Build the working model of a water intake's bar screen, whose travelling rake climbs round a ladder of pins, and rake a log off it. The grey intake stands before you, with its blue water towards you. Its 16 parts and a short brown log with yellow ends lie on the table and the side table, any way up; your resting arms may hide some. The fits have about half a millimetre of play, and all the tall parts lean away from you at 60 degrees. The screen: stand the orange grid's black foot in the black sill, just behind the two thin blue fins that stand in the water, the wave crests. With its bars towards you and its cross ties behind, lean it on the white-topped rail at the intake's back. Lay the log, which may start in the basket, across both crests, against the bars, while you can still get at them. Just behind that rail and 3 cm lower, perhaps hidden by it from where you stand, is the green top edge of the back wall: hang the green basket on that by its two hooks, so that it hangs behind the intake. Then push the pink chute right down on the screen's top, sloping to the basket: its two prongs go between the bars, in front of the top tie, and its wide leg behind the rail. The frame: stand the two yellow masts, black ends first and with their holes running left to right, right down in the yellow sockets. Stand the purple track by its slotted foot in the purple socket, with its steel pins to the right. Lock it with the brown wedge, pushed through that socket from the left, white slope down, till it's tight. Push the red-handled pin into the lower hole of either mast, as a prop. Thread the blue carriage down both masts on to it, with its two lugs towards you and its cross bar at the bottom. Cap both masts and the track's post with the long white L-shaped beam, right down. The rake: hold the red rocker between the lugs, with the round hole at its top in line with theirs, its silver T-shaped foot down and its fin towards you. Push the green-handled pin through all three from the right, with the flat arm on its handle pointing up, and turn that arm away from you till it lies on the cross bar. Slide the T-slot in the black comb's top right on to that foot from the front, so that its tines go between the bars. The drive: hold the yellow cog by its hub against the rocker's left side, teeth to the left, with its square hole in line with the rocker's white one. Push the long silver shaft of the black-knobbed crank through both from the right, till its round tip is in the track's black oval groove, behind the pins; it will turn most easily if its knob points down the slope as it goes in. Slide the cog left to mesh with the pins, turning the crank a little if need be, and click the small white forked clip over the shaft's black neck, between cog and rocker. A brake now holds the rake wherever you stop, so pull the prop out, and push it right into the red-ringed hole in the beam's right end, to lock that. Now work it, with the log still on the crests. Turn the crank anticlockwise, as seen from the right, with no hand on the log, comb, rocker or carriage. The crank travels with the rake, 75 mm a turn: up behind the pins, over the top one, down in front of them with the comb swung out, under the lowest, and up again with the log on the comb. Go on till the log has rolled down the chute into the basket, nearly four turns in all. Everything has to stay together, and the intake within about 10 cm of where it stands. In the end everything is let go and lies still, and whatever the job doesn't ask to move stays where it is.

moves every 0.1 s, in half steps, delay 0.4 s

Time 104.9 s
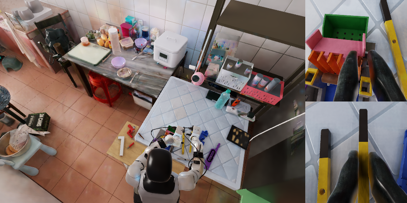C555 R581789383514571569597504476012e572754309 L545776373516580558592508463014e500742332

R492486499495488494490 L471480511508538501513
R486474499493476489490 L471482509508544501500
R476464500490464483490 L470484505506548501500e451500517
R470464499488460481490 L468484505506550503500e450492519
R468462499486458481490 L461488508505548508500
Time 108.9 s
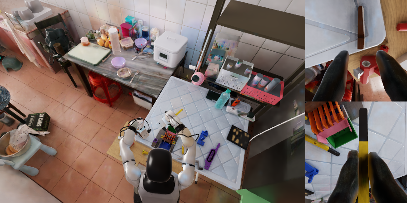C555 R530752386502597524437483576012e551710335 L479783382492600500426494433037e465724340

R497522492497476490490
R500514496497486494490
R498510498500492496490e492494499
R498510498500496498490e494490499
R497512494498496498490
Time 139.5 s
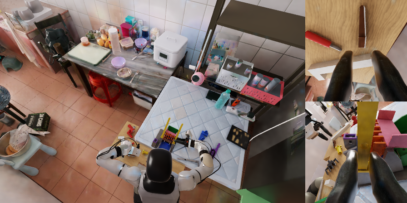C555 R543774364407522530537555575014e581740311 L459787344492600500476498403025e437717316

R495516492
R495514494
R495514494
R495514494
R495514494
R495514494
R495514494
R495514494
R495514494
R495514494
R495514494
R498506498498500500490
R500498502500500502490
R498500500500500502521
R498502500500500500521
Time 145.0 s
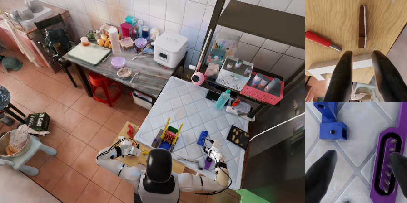C555 R605785350512586549587515452067e591728288 L459787344492600500476499403025e437717316

R527510485493510493500
R529504487495508490500
R525510488493508493500
R519510488495506494500
R515508489496506496500e496518500
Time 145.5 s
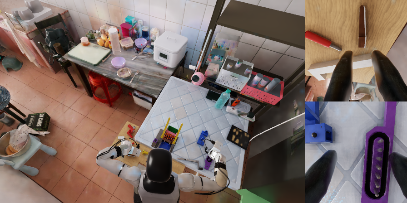C555 R610788348519587544584509446067e591732289 L459787344492600500476499403025e437717316

R509506491e496516498
R509502491
R511498493
R507500493
R505500493
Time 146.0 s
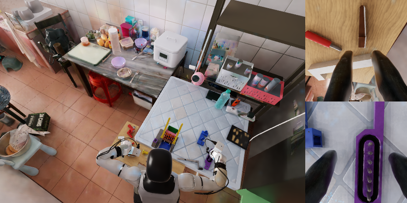C555 R613789347523588542582506442067e590734289 L459787344492600500476499403025e437717316

R504500496
hold
hold
hold
hold
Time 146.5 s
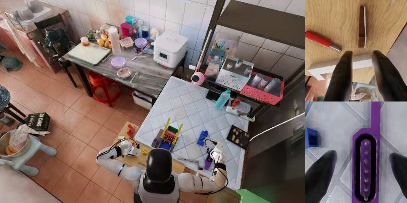C555 R614789346525588541581505442067e590735289 L459787344492600500476499403025e437717316

R506500499500500498488
R512498499500500498488
R514508503500500500493
R511520509
R509530509
R509534507
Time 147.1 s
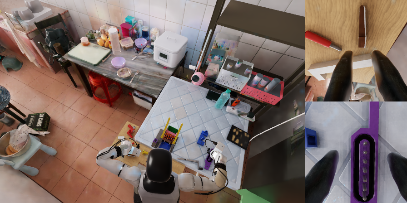C555 R614789346525588540581504441060e590735290 L459787344492600500476499403025e437717316

R509528505
R509524505
R504518504
R502514504
R500510502
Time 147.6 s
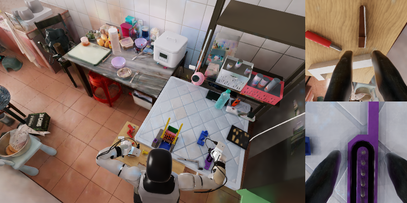C555 R617793348525588541581504441057e589737293 L459787344492600500476499403025e437717316

R498506502
R498504502500500500460
R498502502500500500460
R498502502500500500460
R496504502500498500460
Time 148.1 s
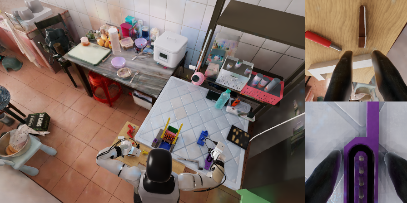C555 R618796349526588540581503441057e589738295 L459787344492600500476499403025e437717316

R496504502500498500460
R498494500
R498486500
R496466500
R498446500
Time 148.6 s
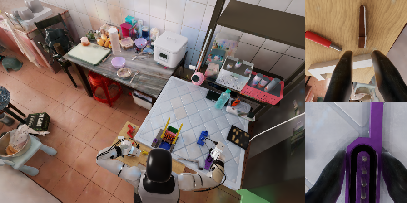C555 R618796349526588540581503441042e589738295 L459787344492600500476499403025e437717316

R498456504
R497476506
R498490504
R500490504
R501490506
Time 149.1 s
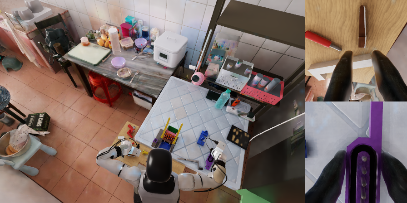C555 R618791348526588539581502442042e589736294 L459787344492600500476499403025e437717316

R501490506
R500492504
R500494502
R500496502
hold
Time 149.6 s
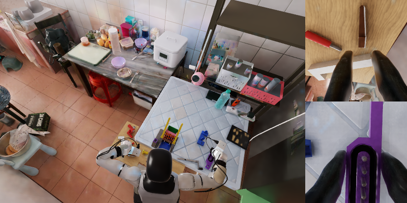C555 R618790348526588540581502442042e590735294 L459787344492600500476499403025e437717316

hold
hold
R476484502510496501490 L506498499502498496516
R448466507520490502490 L510496499501496492516
R445460515524488504490 L512496499501496490509
R439448530531484505490 L522494498500494482500
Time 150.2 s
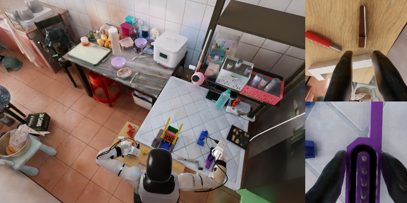C555 R618789349526588540581503442042e590735293 L459787344492600500476499403025e437717316

R438446526532484503490e492522461 L530490499500490476500
R434448520530484503490e488530461 L534490501499488472500
R434444520534484503490 L536488501499486470500
R437446516534484499490 L538488500501486468500
R441456516530486501490 L534488501501488472500
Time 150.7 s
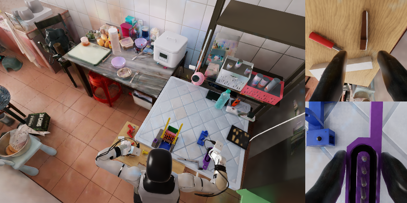C555 R608784349521583551585511448042e590735285 L461786345499600501479501402041e436717315

R439454518532486499490 L536488501499486470500
R435458514534486501490e476540476 L538486502499484468500
R441466510528486501490e474538480 L534488501499486472500
R441462512530486499490 L536486501501486470500
R437464510530484497490 L538486502501486468500
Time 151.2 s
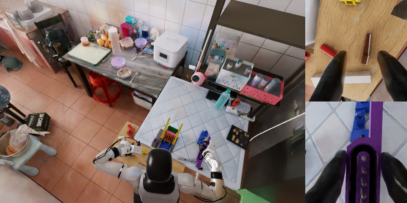C555 R593775352510570570590524463042e587741277 L468784345520598503490505401041e435716311

R440468508528486499490 L534486501501486472500
R438468508528484501490 L536486503501486470500
R429468509530482503490 L538484502501484468500
R436472508526486502490 L536486501499488470500
R434470506528484501490 L532486501499486470500
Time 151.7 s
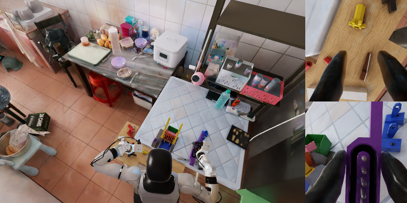C555 R579767355501553585593531479042e582748273 L475781345541591507502507400041e434716309

R426466507530482503490 L534486501499484468500
R432470506528484503490 L532488501499486472500
R430468507528484501490 L534486501499486470500
R424466507530482503490 L536484501499484468500
R430468505528484503490 L532486501499486470500
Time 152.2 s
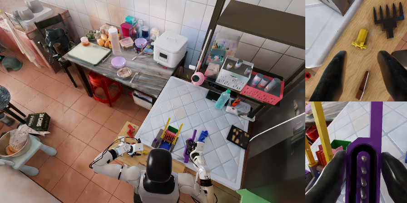C555 R566760357490535593594535497042e577753271 L483779345558580513513506401041e434716308

R428470505530484503490 L534484503499486470500
R422466505532482503490 L538484502499484466500
R428468505528482503490e481516512 L532486501499486472500
R426472505528482501490e481516516 L532484501499484470500
R418476506532480503490 L536482503501482466500
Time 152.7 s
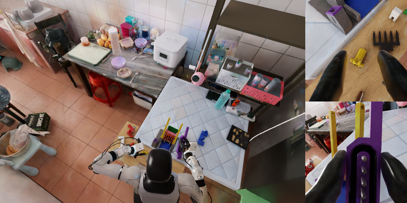C555 R552754359479515597593535514042e572758272 L489776346572566520524503403041e434717308

R428480505528484503490 L532484499499486470500
R426480503528482503490 L532480503501486470500
R420478503532482503490 L533480505501484468500
R428478503528484503490 L530484501499486472500
R451488497516488502490 L530482503499484468500
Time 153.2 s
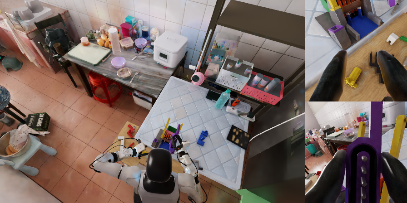C555 R538748362468494594590530533042e567762276 L497774346583549529535496406041e434720311

R473492492508492501490 L536480503501482464500
R481490492504496504490 L526484502499486472500
R483490492504496504490 L522480504504486476500
R485490491504496504490 L523480506504486476500
R485488491505496506490 L528484499502488474500
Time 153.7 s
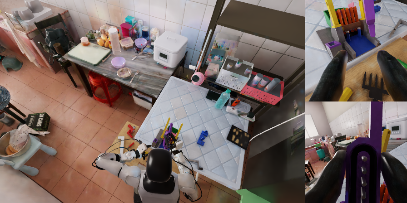C555 R527746364460479589586524544042e562765280 L504771346588530538543487411041e436726315

R489490493 L516486502502492482500
R493492495 L512488501503494486500
R496496498 L512488501501494486500
L516488499500494484500
L516488499500494484500e508530495
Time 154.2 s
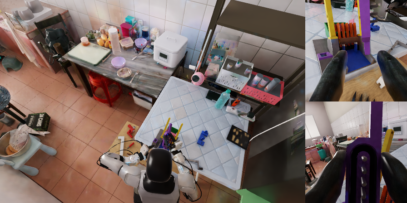C555 R526745363459478588586524546042e561766280 L510769347587513547549479415041e439734319

L516488499500494484500e508532495
L514488501503494486500
L508490499503496492500
L502494498
L500496496
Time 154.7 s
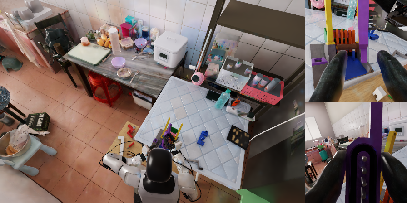C555 R525745363458477588585524547042e561766280 L514768347586503552551474418041e441740320

L502496496
L502496496
L502498496
L502498496
hold
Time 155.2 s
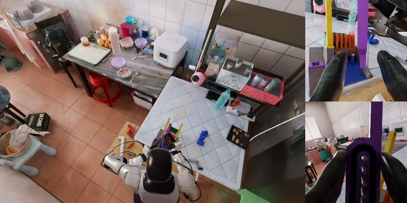C555 R525745363458477588585524547042e561766280 L515767348584499554552473419041e442742320

hold
hold
hold
L511498507498500500488
L517498514496502502488
L518500516494500503493
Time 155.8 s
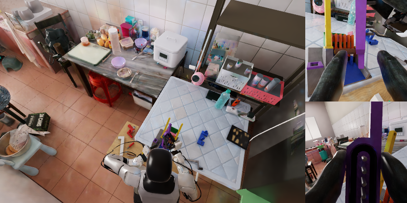C555 R525745363458477588585524547042e561766280 L515766347584499554551472419041e442743319

L515502515
L517500510
L515500513
L509502513
L509502513
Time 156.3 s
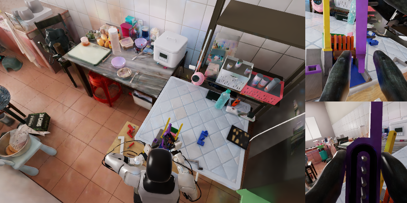C555 R525745363458477588585524547042e561766280 L517766349585500553551472419030e443742321

L511502515
L513500515
L507500513
L503500510
L501500508502498500470
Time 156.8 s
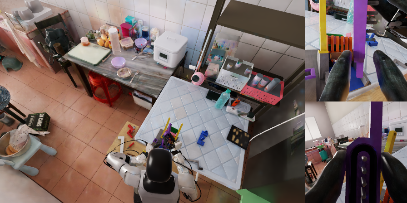C555 R525745363458477588585524547042e561766280 L521766350585500553551470419029e445743323

L501500506502500500470
L504498500502502500484
L504496500502502500484
L504498500502502500484
L502498500
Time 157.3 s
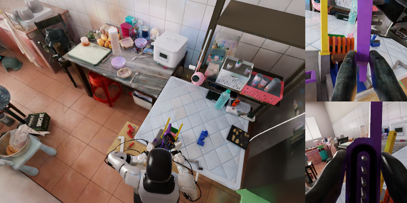C555 R525745363458477588585524547042e561766280 L521766352584501554552471420016e446744324

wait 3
R500502498498500498514
R500502498498500498512
R500500498498500500510
L496496504
L496498504
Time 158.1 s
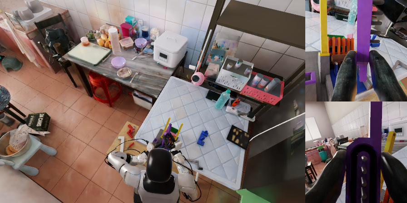C555 R525744363459476588585524547042e561766280 L522766352584501554552471419016e446744324

L496498504
R507504489
R512508477
R522510454
R528508437
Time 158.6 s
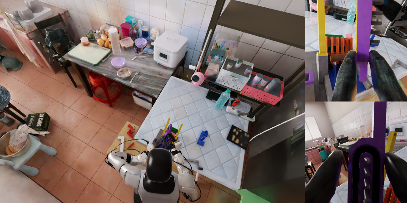C555 R525744362458477588585524547052e561766279 L522766352585501553551471419016e447744324

R522500454506498499500
R510490479508498499500 L494498517499488510490
R502490496506498499500 L485498534500478520490
R502496498 L482496544498470526490
L478500548497468528490
